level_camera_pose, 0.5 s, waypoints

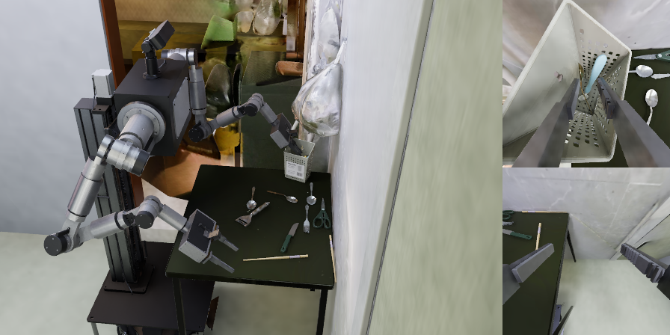R -59 1140 1160, 77 62 -11, -11 -4 -99, 92. L 208 1197 1859, 60 79 -10, -14 -1 -99, 24. Camera 1322, 0 56 83, 100 0 0
R485785540577562489489496401092 L552799715560579490486499401024

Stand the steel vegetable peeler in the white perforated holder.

R485786540577563489489496401092 L537787707557582491497491400025
